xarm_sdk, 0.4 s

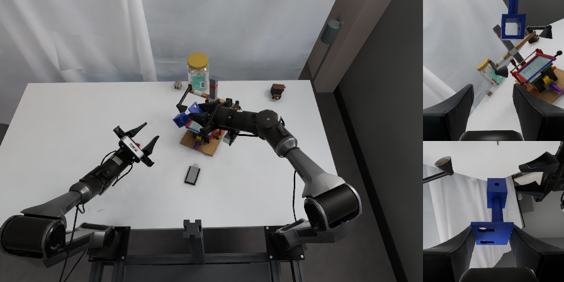R 328 -5 313, 42 85 -32, -84 50 21, 42. L 308 159 227, 82 -56 -9, -48 -61 -63, 52. Camera -142 -38 951, 50 -1 -87, -1 -100 1
right.set_servo_cartesian([328.2, -5.3, 312.8, 146.5, 67.5, -152.1])
right.set_gripper_position(356)
left.set_servo_cartesian([308.0, 158.5, 226.9, -98.5, -50.4, -117.6])
left.set_gripper_position(442)

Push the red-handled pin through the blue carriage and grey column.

right.set_servo_cartesian([341.0, -6.3, 320.5, 173.2, 71.9, -129.0])
right.set_gripper_position(0)
left.set_servo_cartesian([310.3, 201.1, 194.9, -107.1, -47.3, -103.8])
left.set_gripper_position(446)
